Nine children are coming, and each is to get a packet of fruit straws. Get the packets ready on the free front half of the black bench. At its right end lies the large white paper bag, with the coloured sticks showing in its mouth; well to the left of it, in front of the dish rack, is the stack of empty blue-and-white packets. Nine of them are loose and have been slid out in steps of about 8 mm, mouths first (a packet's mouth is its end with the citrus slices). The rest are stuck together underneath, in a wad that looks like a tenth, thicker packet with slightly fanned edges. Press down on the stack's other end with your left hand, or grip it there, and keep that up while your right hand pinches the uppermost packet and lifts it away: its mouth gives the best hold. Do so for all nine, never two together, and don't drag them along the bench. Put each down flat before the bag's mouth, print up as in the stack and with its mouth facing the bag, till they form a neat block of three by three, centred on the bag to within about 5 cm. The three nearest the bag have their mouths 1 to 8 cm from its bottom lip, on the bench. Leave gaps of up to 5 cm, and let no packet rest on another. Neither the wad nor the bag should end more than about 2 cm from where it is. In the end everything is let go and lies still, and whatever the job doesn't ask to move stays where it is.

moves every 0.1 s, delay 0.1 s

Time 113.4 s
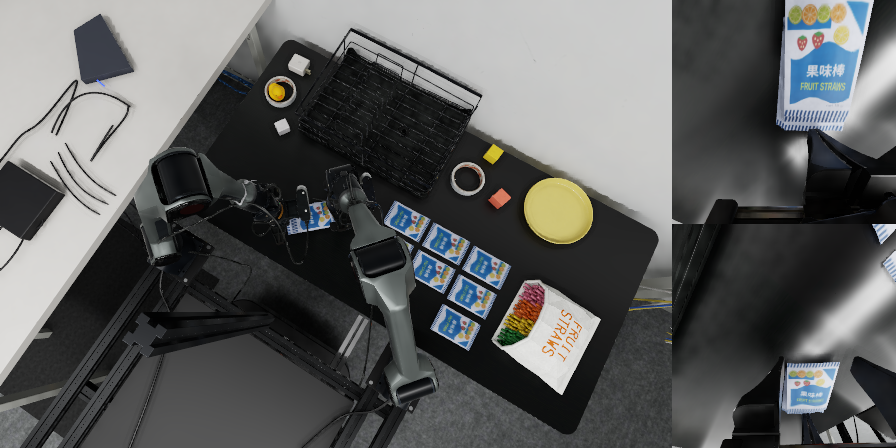C578 R507764312494600496516497401084 L472767305508600501516500401000

L502502500
L502502500
R499503500501499500500 L502502501
R498506500 L501502501
R497508500502499501500 L502502501
R496509501503499501500 L502502501
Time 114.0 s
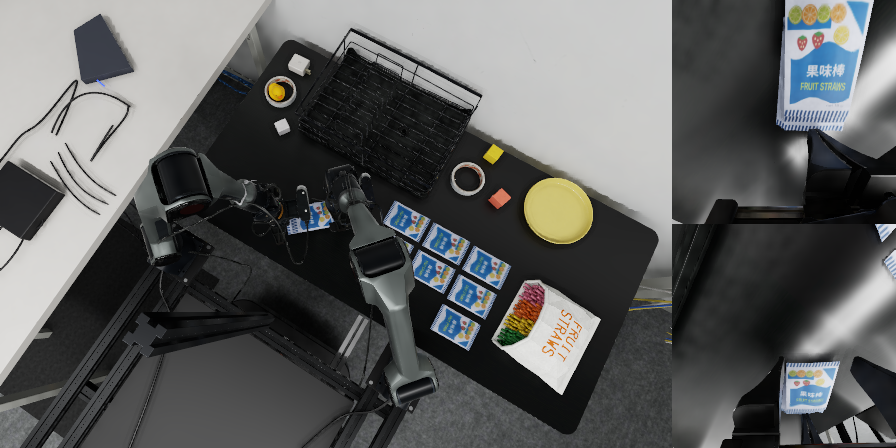C578 R506765312494600496516497401084 L472767305508600501516500401000

R497510500 L502502500
R498511499 L502502501
R500509499 L502502501
R500506499 L501502501
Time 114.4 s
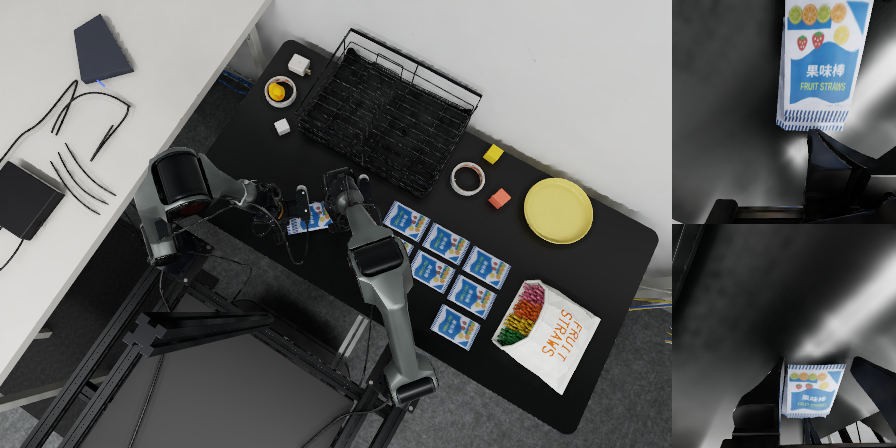C578 R506767312494600497517499401084 L472767305508600501516500401000

R500503499 L501502500
R500502499 L502502500
R500502499 L502502500
R500503499 L501502501
R500502500 L501502501
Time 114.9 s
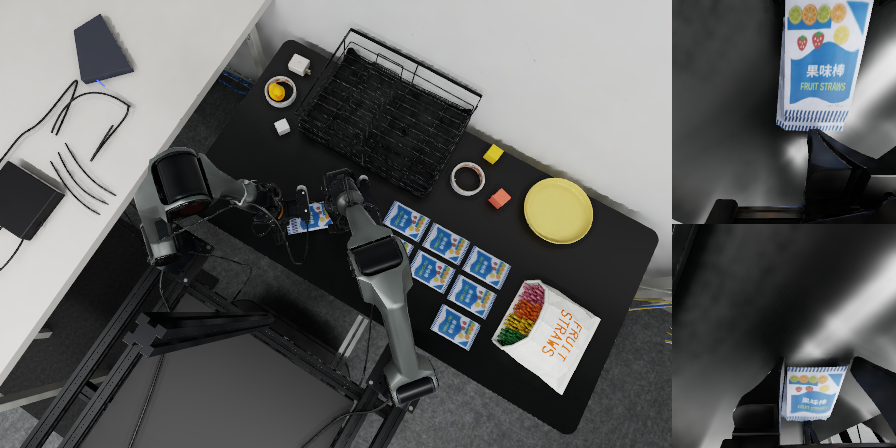C578 R506768312494600498517499401084 L472767305508600501516500401000

L502502501
L502502500
L502502500
L501502501
R500500500500500500482 L502502501
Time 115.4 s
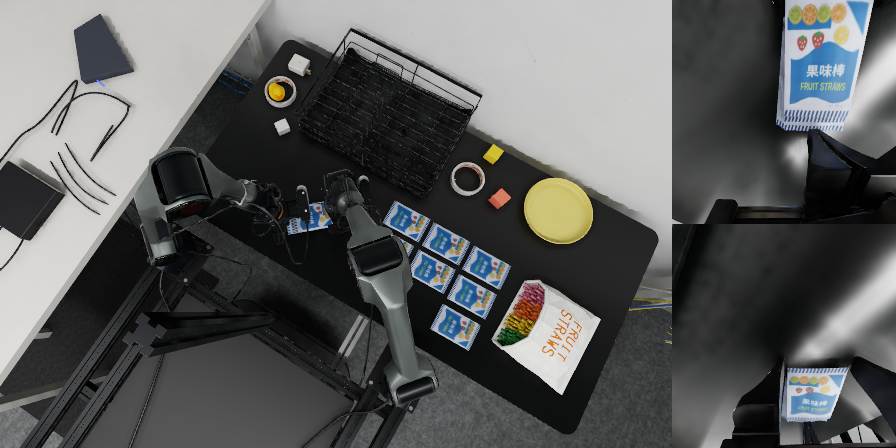C578 R506768312494600498517499401084 L472767305508600501516500401000

R500500500500500500482 L501502501
R500500500500500500491 L502502500
R500500500500500500495 L502502501
R500500500500500500495 L501502501
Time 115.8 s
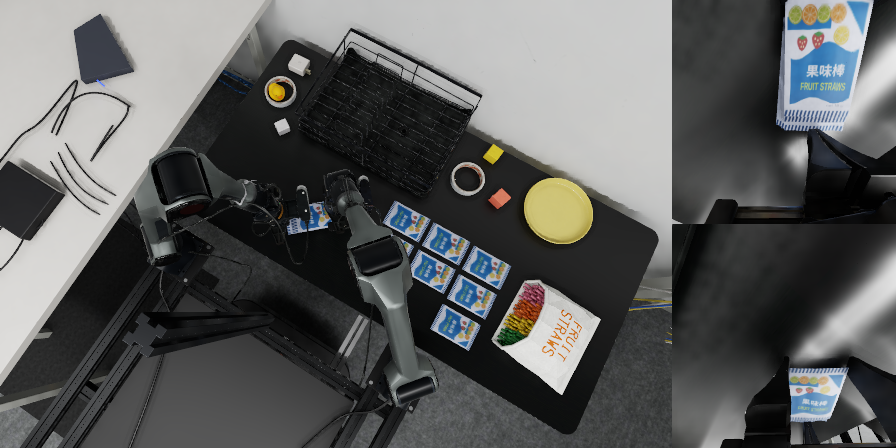C578 R506768312494600498517499401072 L472767305508600501516500401000

R501500500500500500495 L501502501
R501496499500500500505 L502502500
R502491499 L502502500
R503483498 L502502501
R505475498 L502502501
R504478498 L501502501
R503486498 L501502500
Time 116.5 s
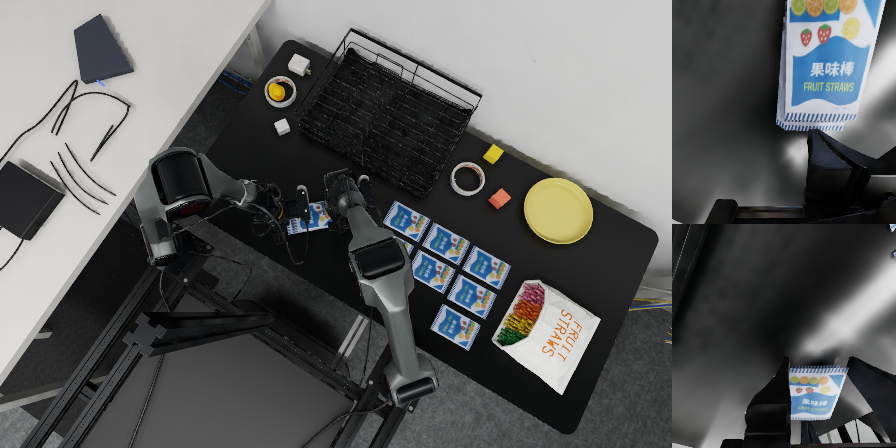C578 R506763311493600499517500401072 L472767305508600501516500401000

R503493499 L502502500
R503495498 L502502500
R503495499 L502502501
R503495499 L501502501
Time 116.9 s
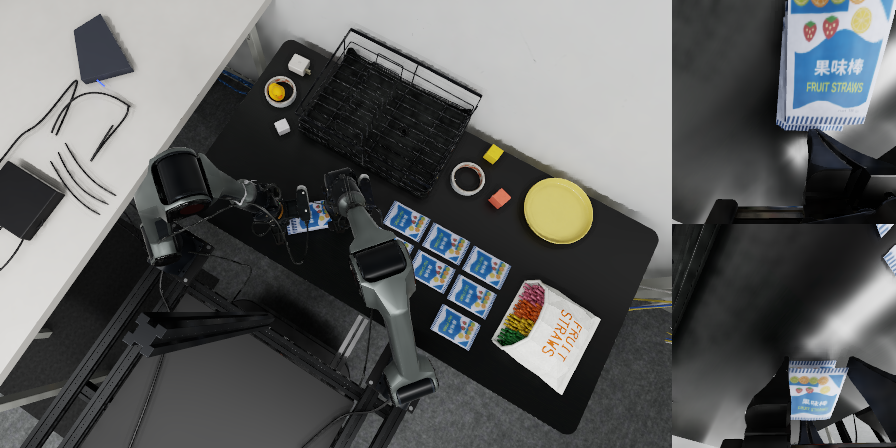C578 R506763311493600499517500401072 L472767305508600501516500401000

R502495500 L501502501
R502496500 L501502501
R501498501 L502502500
L502502500
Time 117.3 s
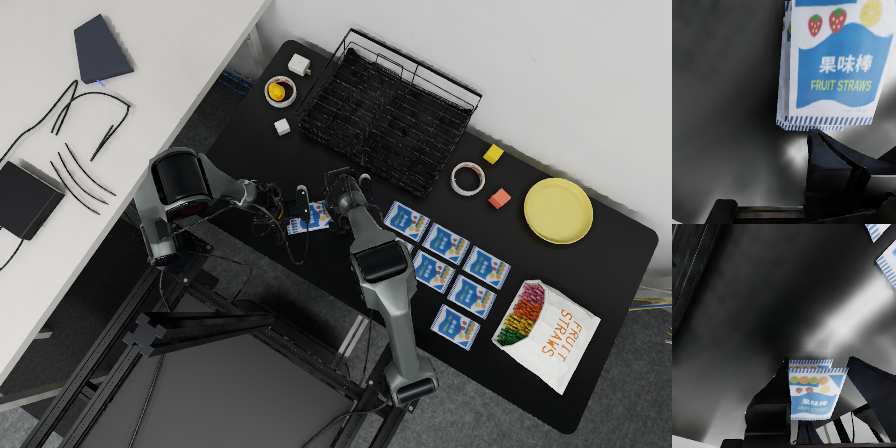C578 R506762311493600498517500401072 L472767305508600501516500401000

L502502500
L502502501
R509500491500503500500 L501502501
R519500481500506500500 L501502501
R527500474500509500500 L501502501
R529500474501510500500 L502502500
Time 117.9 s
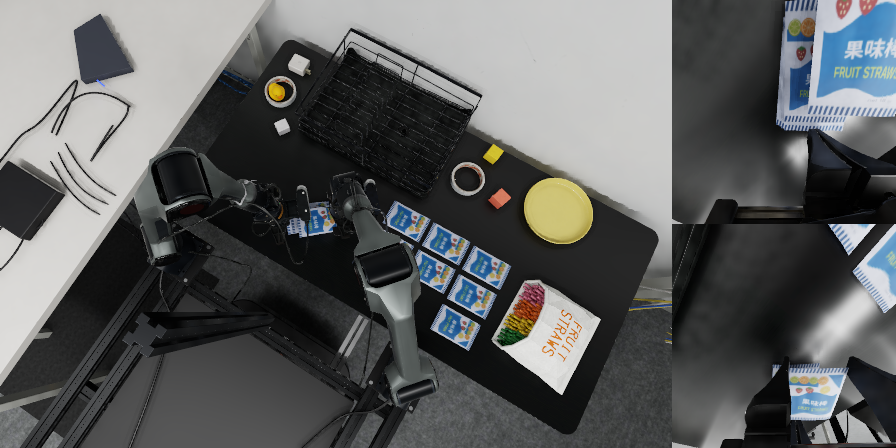C578 R511761306494600496515497401072 L472767305508600501516500401000

R528500475502511501500 L502502500
R528500475502511501500 L502502501
R528500474502511501500 L501502501
R529500474502511500500 L501502501
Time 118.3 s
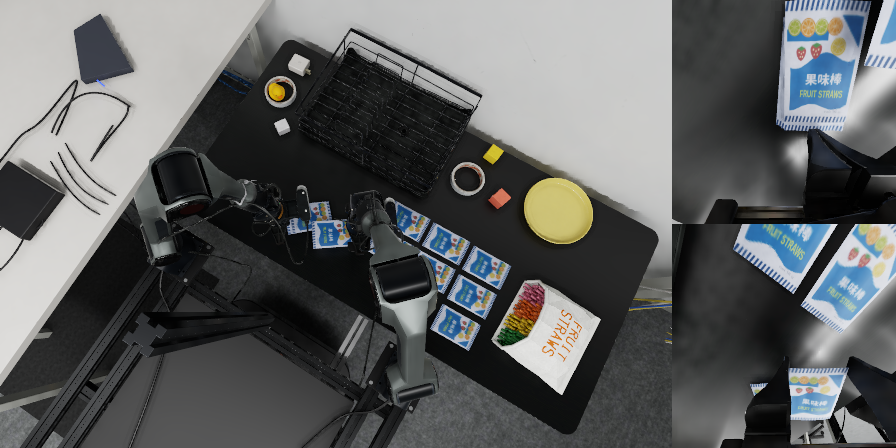C578 R522761294494600497503497400072 L472767305508600501516500401000

R529500474502511500500 L502502500
R529501474502511500500 L502502500
R529501473502511500500 L502502501
R529501473502511500500 L501502501
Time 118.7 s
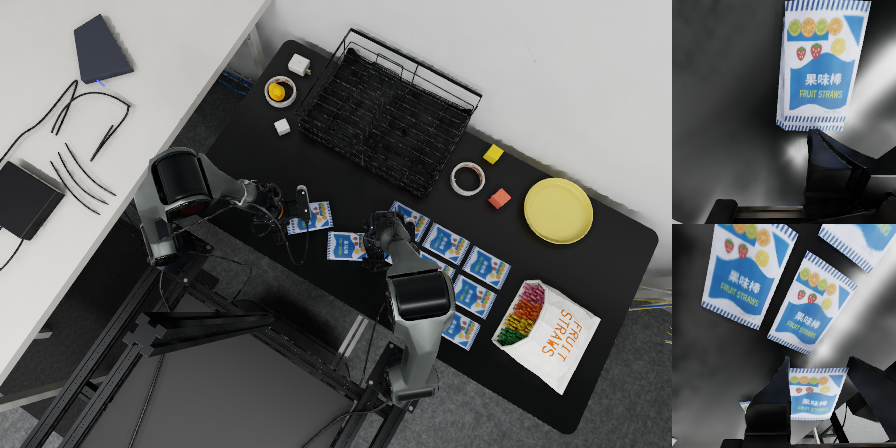C578 R532760284494600497491497400072 L472767305508600501516500401000

R529500473502511500500 L501502501
R530500474502510500500 L502502500
R530501473502510500500 L502502500
R530501473502509500500 L502502501
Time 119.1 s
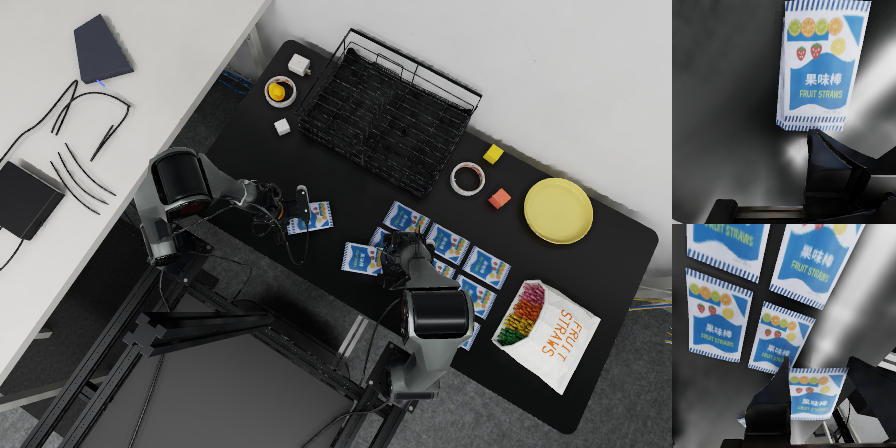C578 R541760275493600498480497402072 L472767305508600501516500401000

R530501472502509500500 L501502501
R530501473502509500500 L501502501
R530501473501509500500 L502502501
R530501472501509500500 L502502500
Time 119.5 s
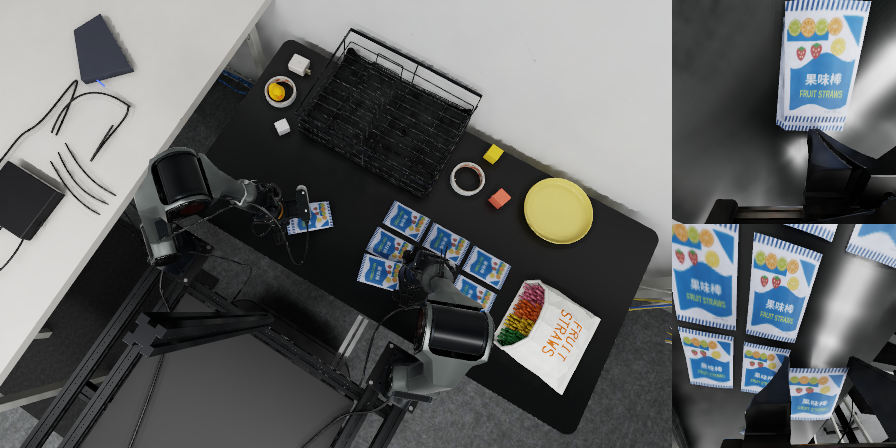C578 R552759264492600499468497405072 L472767305508600501516500401000

R530501472501509500500 L502502500
R530501471501509499500 L501502501
R530502472501509499500 L502502501
R528503474501508499500 L502502501
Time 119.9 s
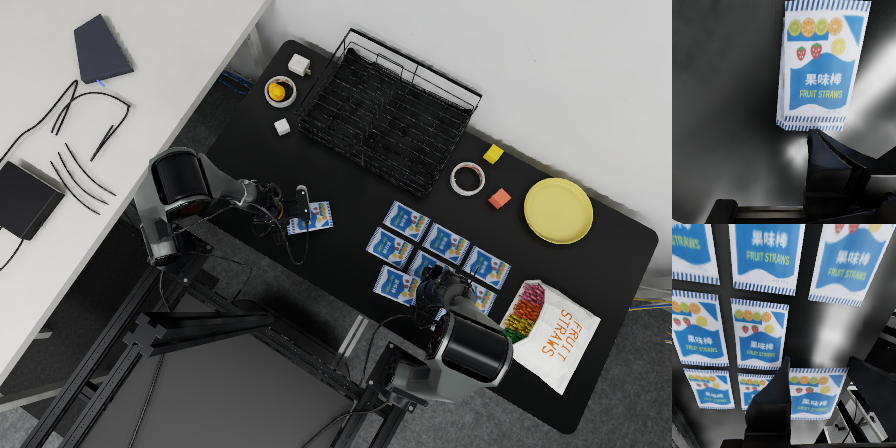C578 R561759255492600500459496409072 L472767305508600501516500401000

R521503482501506499500 L502502500
R516508487501504499500 L501502500
R513512489501503499500 L501502501
R511514490501503499500 L502502501
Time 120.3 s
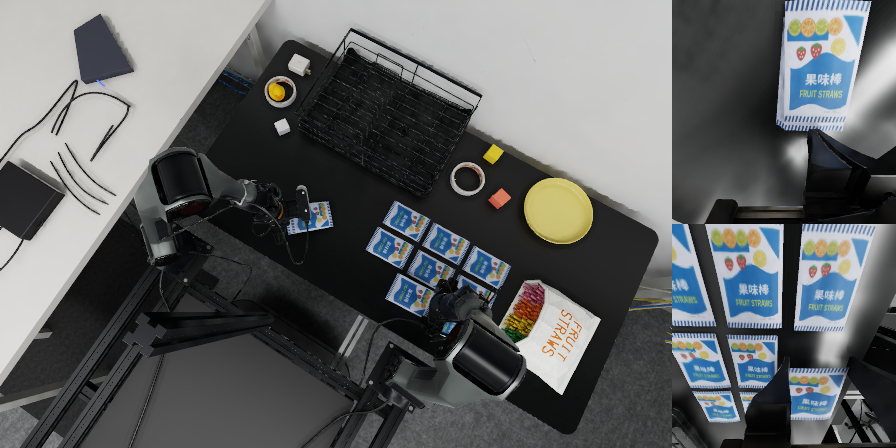C578 R568760249492600501452497412072 L472767305508600501516500401000

R508514490 L502502501
R506511492 L502502500
R503511495 L502502501
R501512497 L501502501
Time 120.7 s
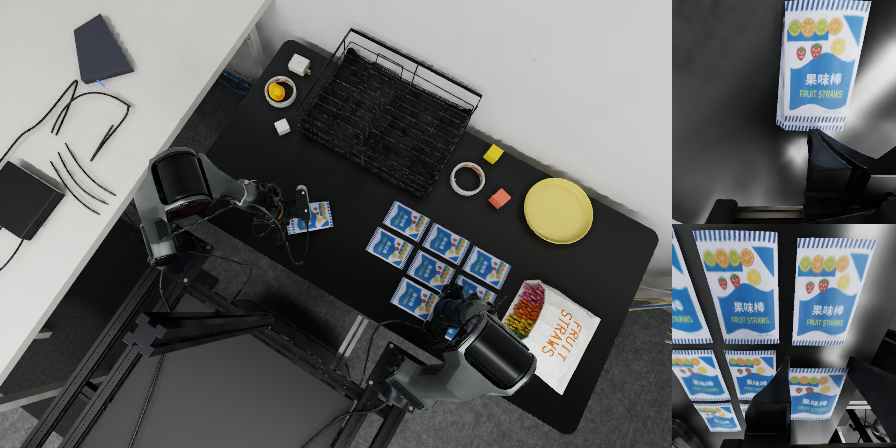C578 R571763246492600503451498413072 L472767305508600501516500401000

R501512497 L501502501
R501512498 L502502500
R501512498 L502502500
R500509498499501500507 L502502501
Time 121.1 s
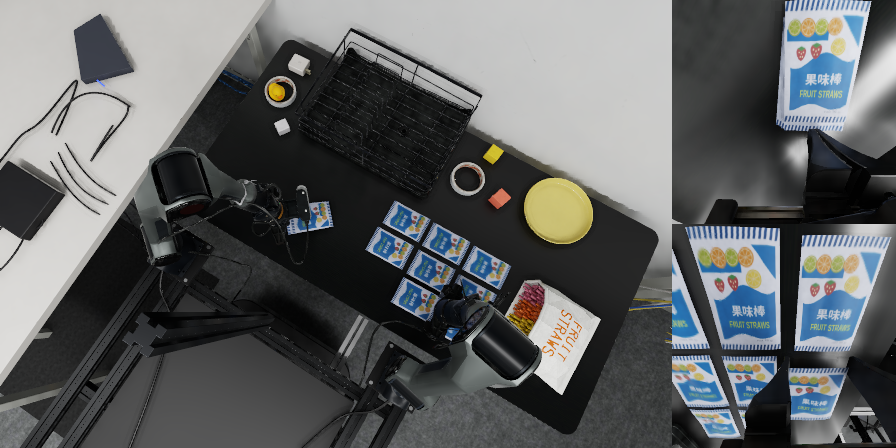C578 R571766247492600503451499413072 L472767305508600501516500401000

R500506497 L501502501
R500504497 L501502501
R500504497 L502502500
R500504497 L502502500
R500504497499500499514 L502502500
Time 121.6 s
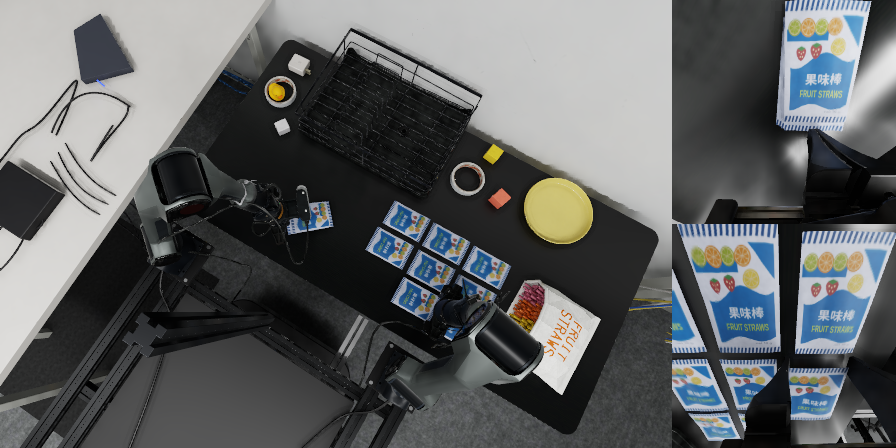C578 R571767246492600503450499413072 L472767305508600501516500401000

R500503498500500499513 L501502501
R500502499500501500507 L501502501
L502502501
L502502500
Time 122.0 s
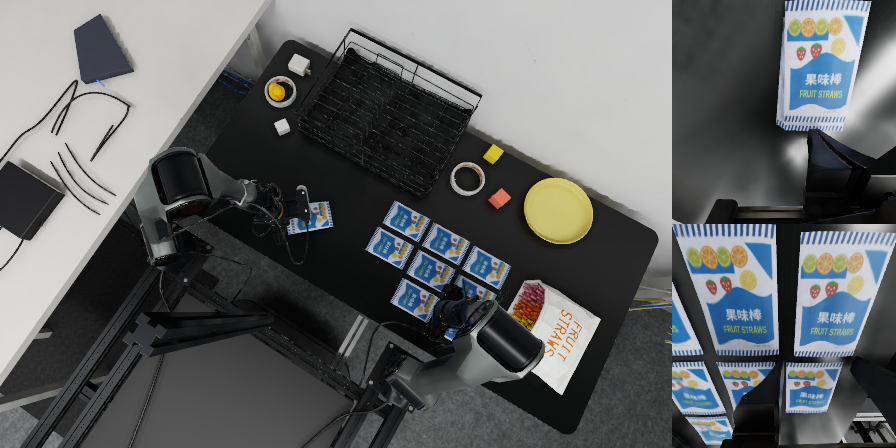C578 R571768246493600503450499414084 L472767305508600501516500401000

L502502500
L501502501
L501502501
L502502501
L502502500
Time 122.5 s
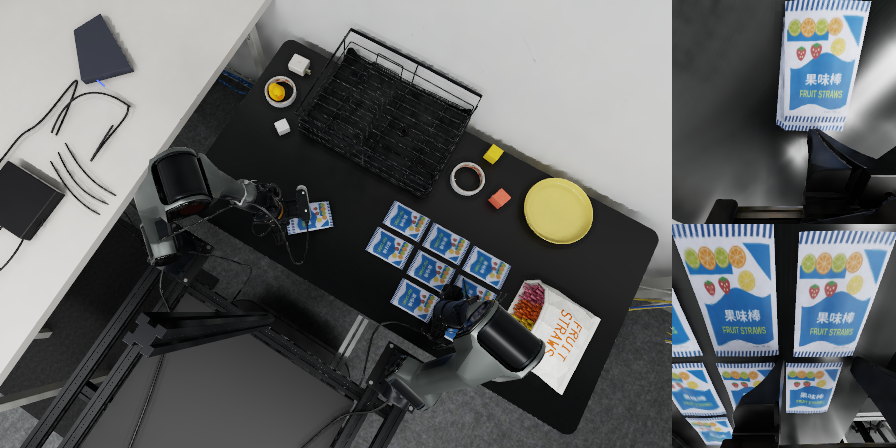C578 R571768246493600503449498414084 L472767305508600501516500401000

L502502500
L501502501
L501502501
L501502501
R498488502500499500500 L502502500
R496477504500497500500 L502502500
R487473512499495500500 L501502500
R480474519499492500500 L501502501
R476482527500492500500 L501502501
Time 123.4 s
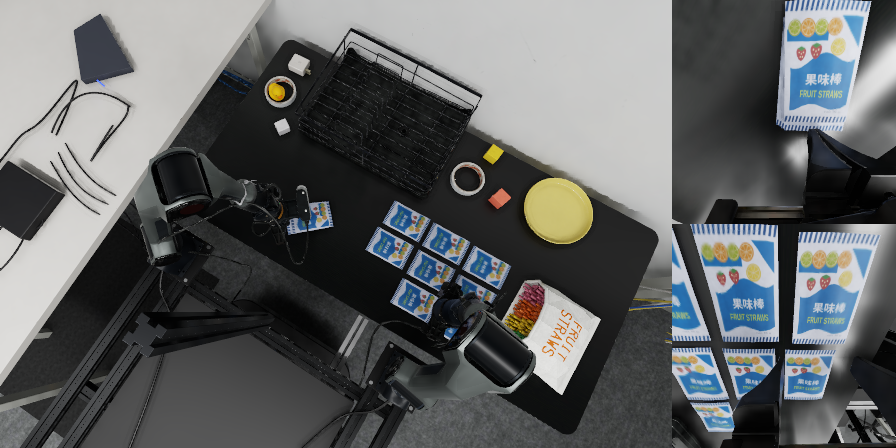C578 R569762247492600502452498412084 L472767305508600501516500401000

R474488531500492500500 L501502501
R473493533500492499500 L502502500
R473495533500492499500 L502502500
R473497532500491500500 L502502500
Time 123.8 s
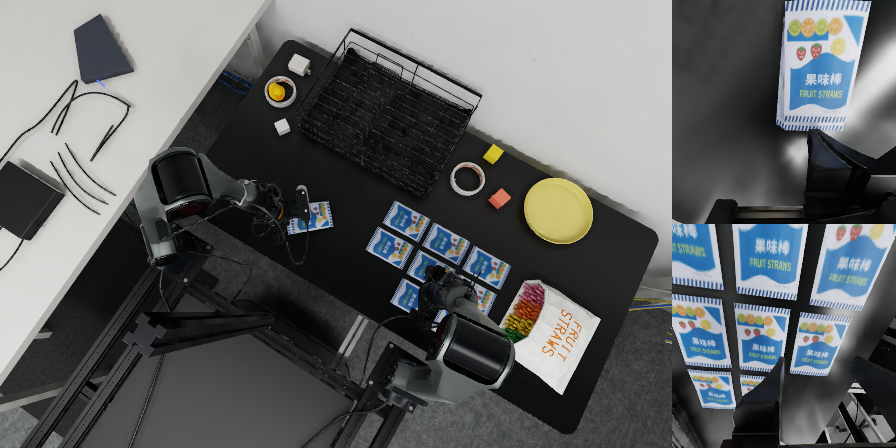C578 R560759257493600501462498408084 L472767305508600501516500401000

R472499531500491500500 L501502501
R471499531499491500500 L501502501
R471499531499492500500 L502502501
R471499530499492500500 L501502500
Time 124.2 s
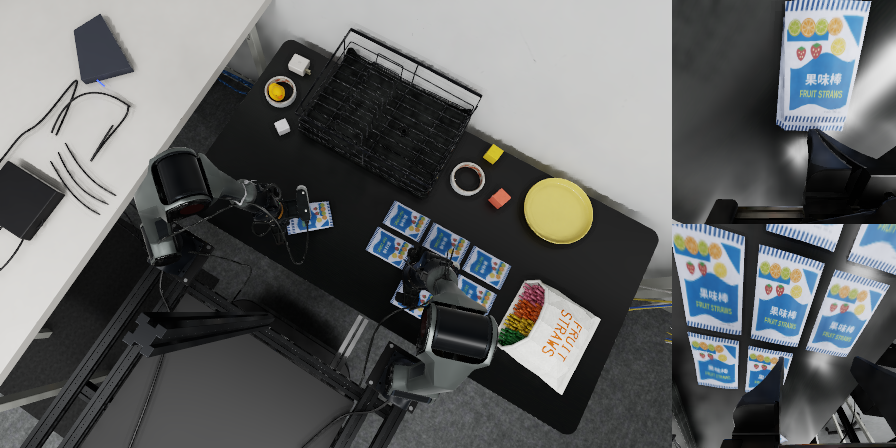C578 R550759269492600501473499404084 L472767305508600501516500401000

R471499530499491500500 L501502500
R471499530499491500500 L502502501
R471499530499491499500 L501502501
R471499530499491499500 L501502501
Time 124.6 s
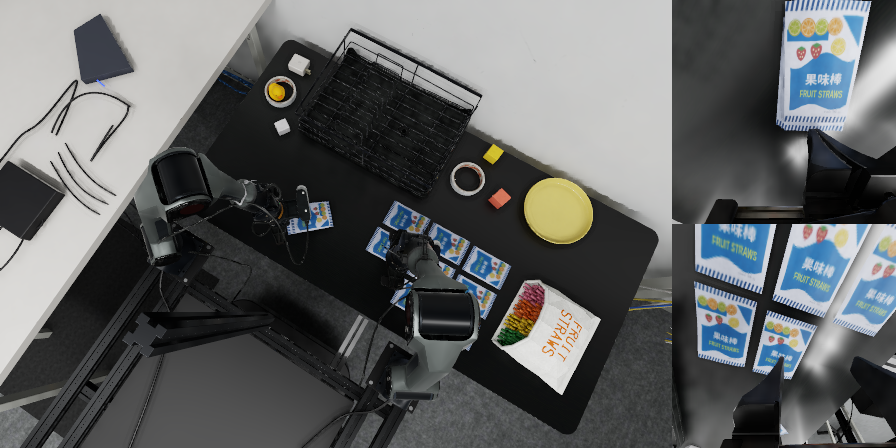C578 R540760279492600500482499402084 L472767305508600501516500401000

R472499530499491499500 L502502500
R472499530499491499500 L502502500
R472499530499491500500 L501502501
R471498529499491500500 L501502501
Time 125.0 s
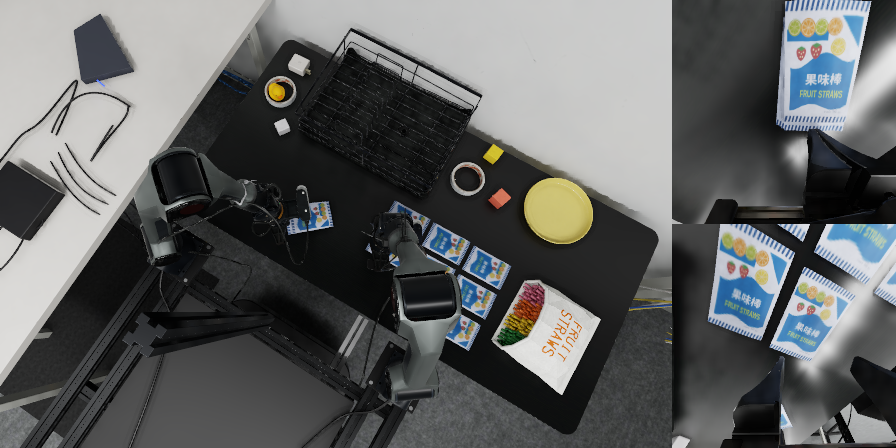C578 R531760290492600499493498400084 L472767305508600501516500401000

R471498529500491499500 L501502501
R471498529500491499500 L502502500
R471498530499491499500 L502502500
R471499529499491499500 L501502500
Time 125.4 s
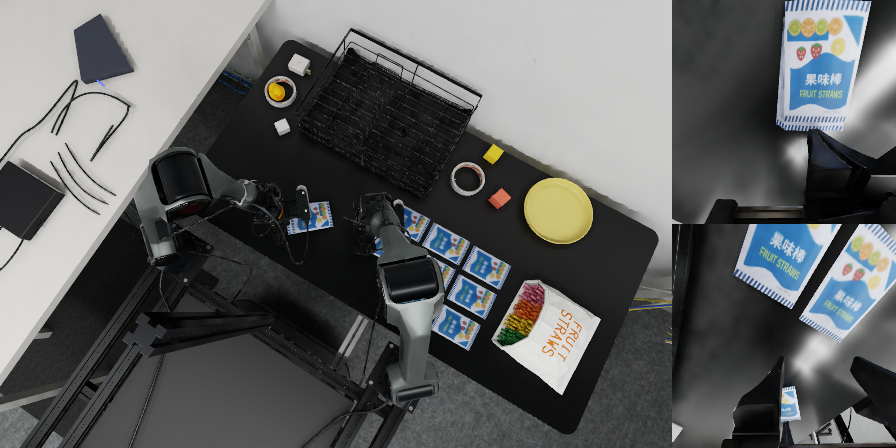C578 R521761300492600498502498400084 L472767305508600501516500401000

R472499526499491499500 L501502501
R480499517500493499500 L502502501
R482500513500494499500 L501502501
R483500511500495499500 L501502500
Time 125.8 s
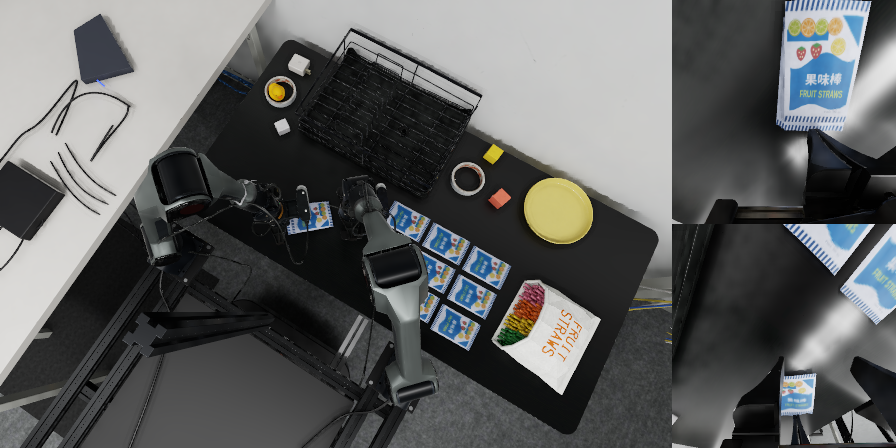C578 R513762307492600497510498401084 L472767305508600501516500401000

R484500511500495499500 L502502500
R486500509500495499500 L502502501
R489499507500496499500 L501502501
R491499505500497499500 L501502501
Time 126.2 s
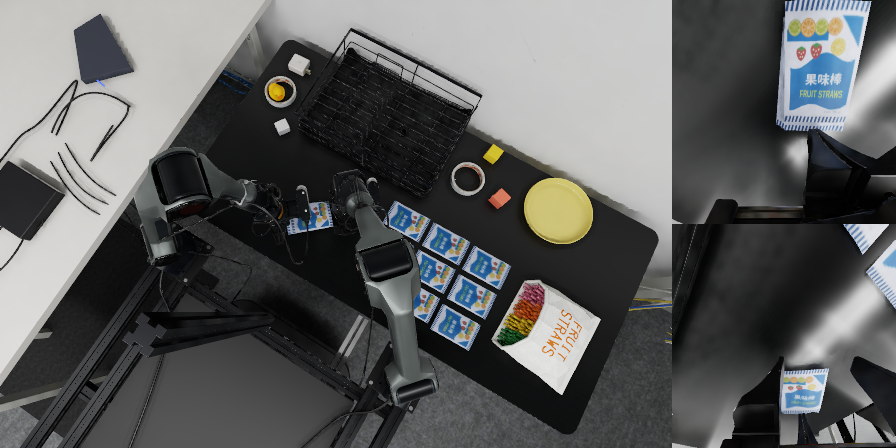C578 R509764310492600497513498401084 L472767305508600501516500401000

R492499504 L502502500
R491499503 L502502500
R491499503 L501502501
R491499503 L501502501
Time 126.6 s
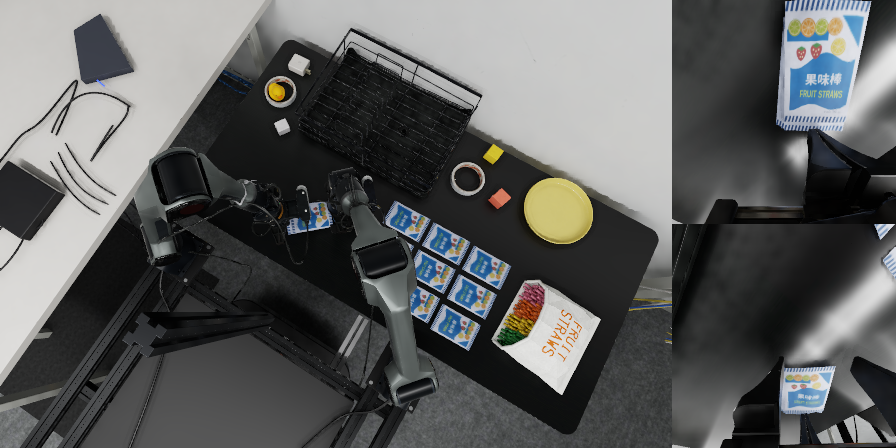C578 R506765311492600496515498401084 L472767305508600501516500401000

R493498503 L501502501
R496497502 L502502500
R498497502 L502502500
R498496501 L502502501
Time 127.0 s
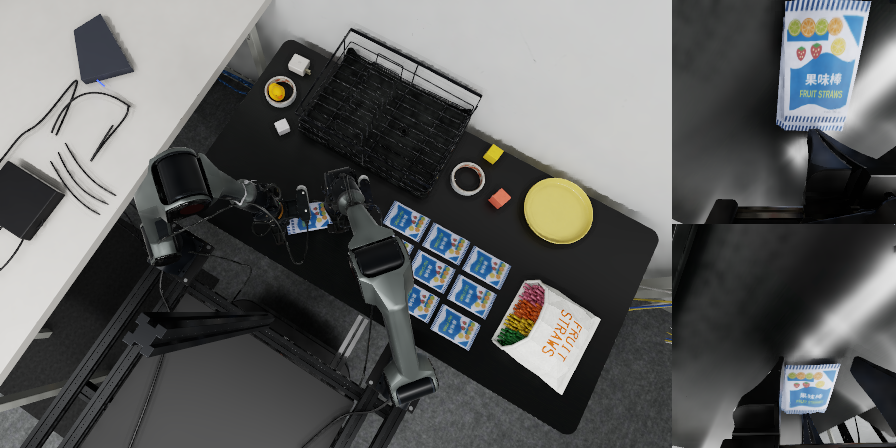C578 R505766311492600496515498401084 L472767305508600501516500401000

R498496501 L501502501
R499496501 L501502501
R499496501 L502502500
R499497501 L502502500
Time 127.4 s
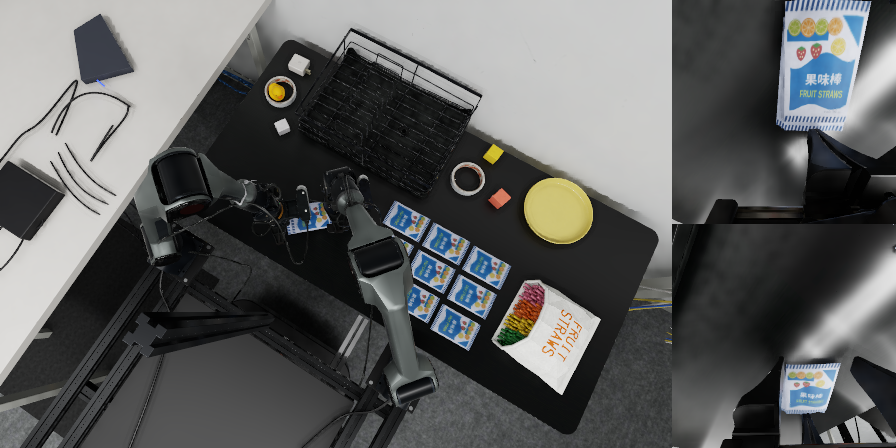C578 R505765311493600496516497401084 L472767305508600501516500401000

R499498501 L502502501
R499498501 L501502501
L501502501
L502502500
R499502501 L502502500
R498504501501499499500 L501502501
R497507501 L501502501
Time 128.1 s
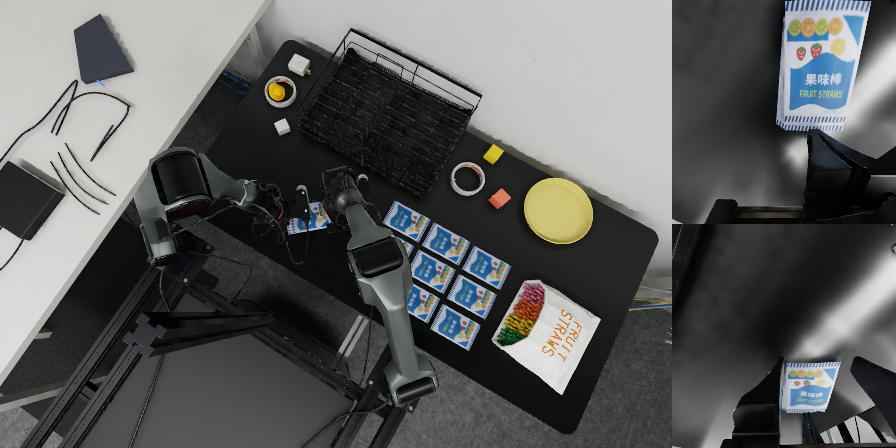C578 R505765312493600497516498401084 L472767305508600501516500401000

R497507501 L502502501
R498509501 L502502500
R499509502 L502502500
R499508502 L502502501
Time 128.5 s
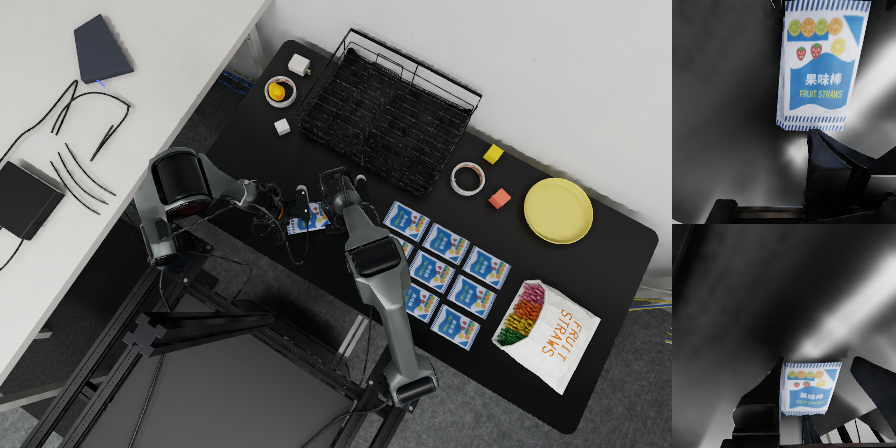C578 R504766311494600496517497401084 L472767305508600501516500401000

R499506502 L501502501
R499504502 L501502501
R499504502 L502502500
R499504502 L501502500
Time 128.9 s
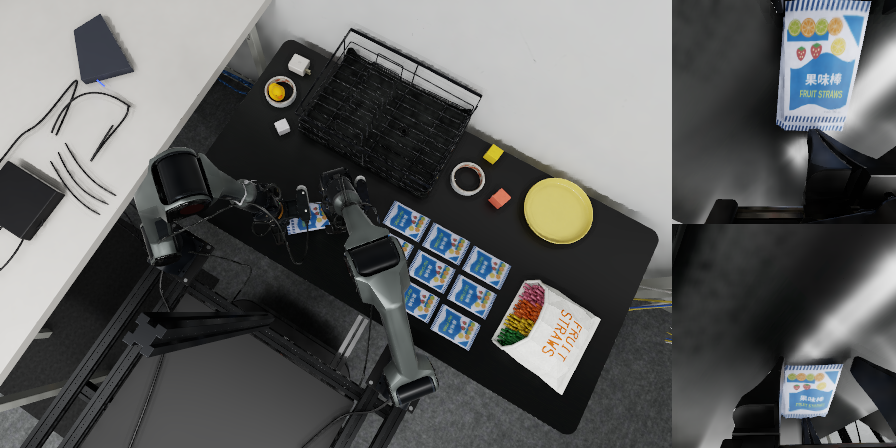C578 R504767311495600496517497401084 L472767305508600501516500401000

R499504502 L501502501
R500503502 L501502501
L501502500
L502502500
L502502501
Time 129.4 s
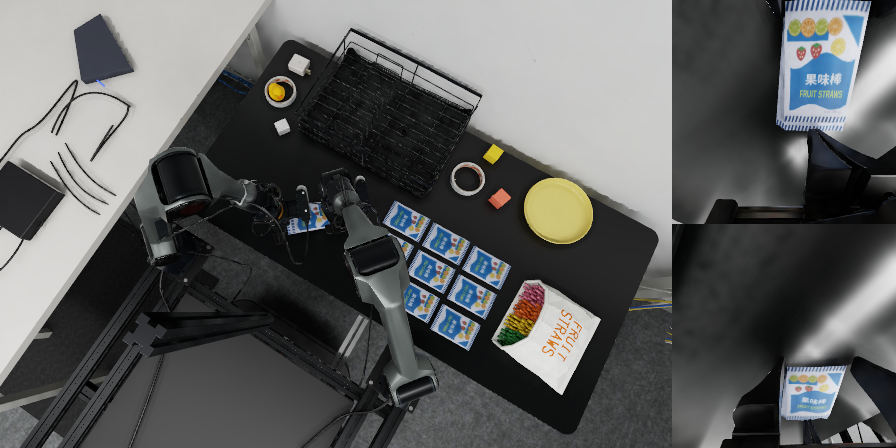C578 R504768311494600497517498401084 L472767305508600501516500401000

L501502501
R500501500 L501502501
R500502500 L502502501
L502502500
L502502500
L502502501
L501502501
L501502501
R500501500501500500482 L502502500
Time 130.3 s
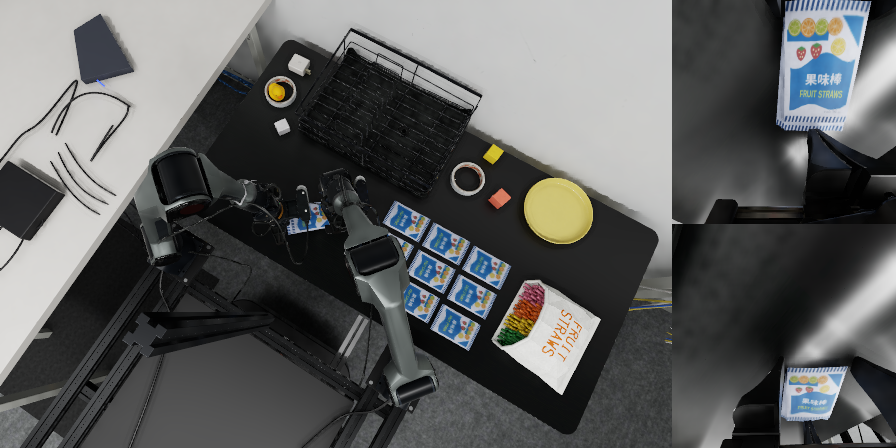C578 R504768311494600497517498401084 L472767305508600501516500401000

R500501500501500500482 L502502500
R500500499500500500491 L501502501
R501500498500500500495 L501502501
R501500498500500500495 L501502501
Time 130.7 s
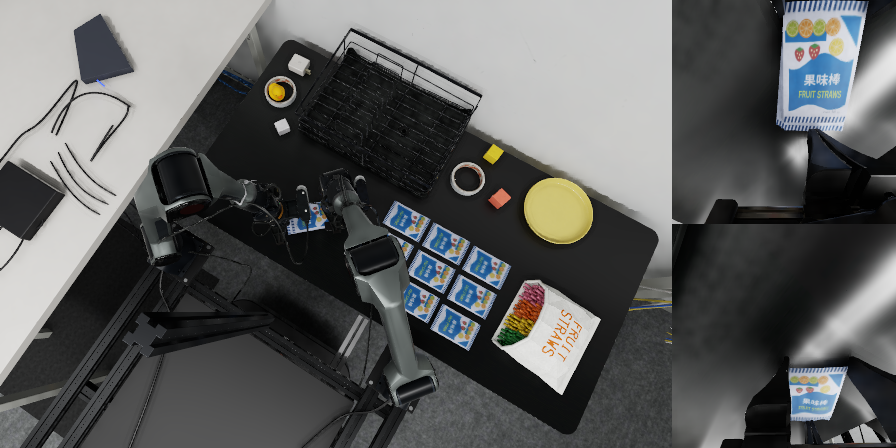C578 R504768312494600498517499401072 L472767305508600501516500401000

R501501498500500500495 L502502500
R502496498500500500505 L502502500
R503492498 L501502500
R507484497 L501502501
R511476498 L501502501
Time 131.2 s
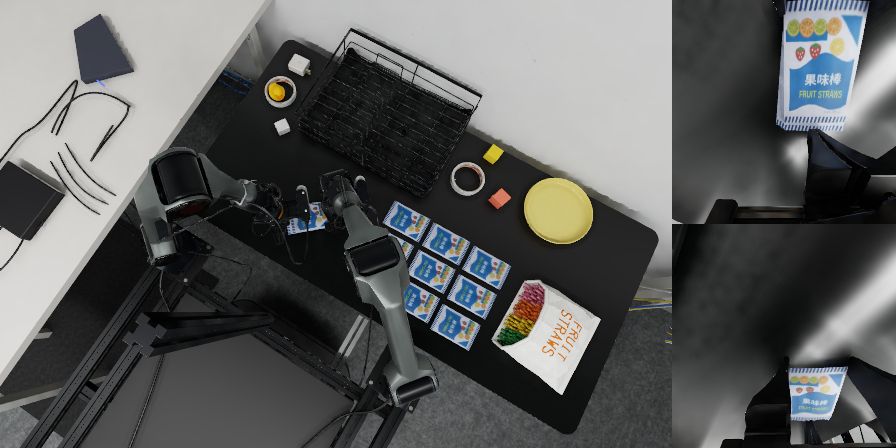C578 R504768311494600498517499401072 L472767305508600501516500401000

R509478499 L501502501
R507485500 L502502500
R504492499 L502502500
R503495498 L501502500
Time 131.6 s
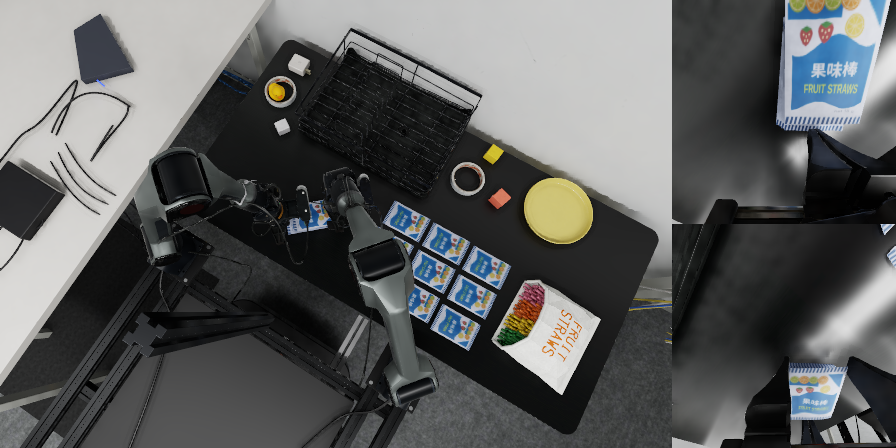C578 R505763312494600499516500401072 L472767305508600501516500401000

R503495498 L501502501
R503495499 L501502501
R502496500 L501502501
L502502500
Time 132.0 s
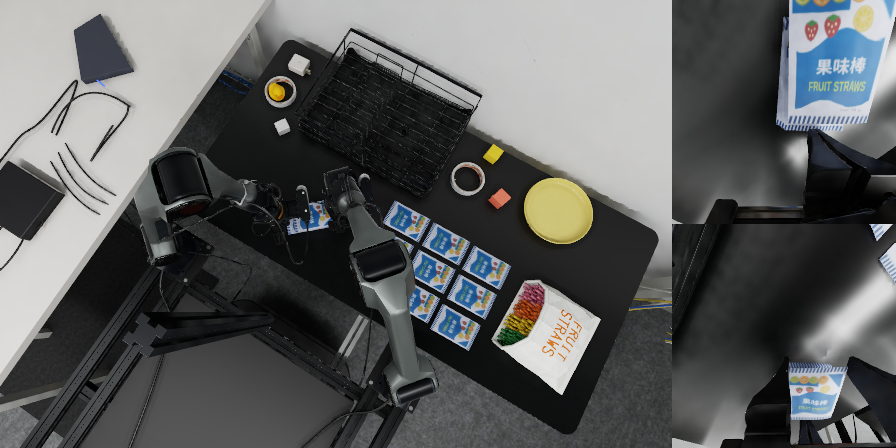C578 R506762311494600498517499401072 L472767305508600501516500401000

L502502500
L501502500
L501502501
R508500489500504500500 L501502501
R516500478499509500500 L501502501
R522500472500513500500 L502502500
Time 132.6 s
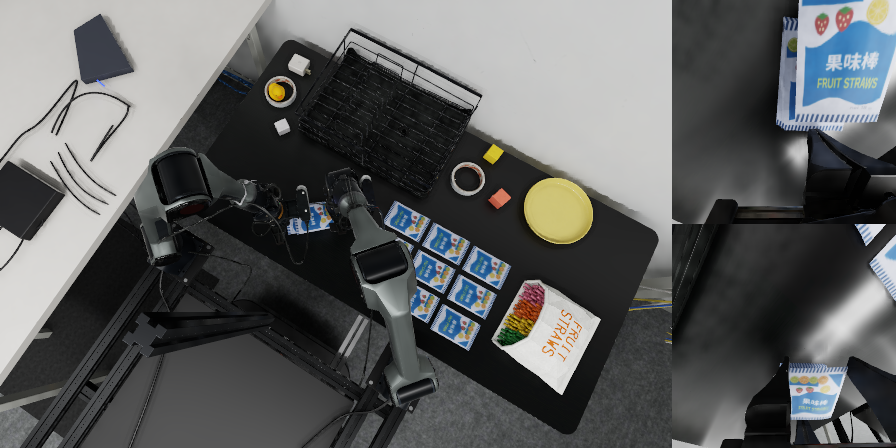C578 R508762308494600497516497401072 L472767305508600501516500401000

R524500472501515501500 L502502500
R523499472502516501500 L501502501
R523500471502517501500 L501502501
R522500471503517501500 L502502501
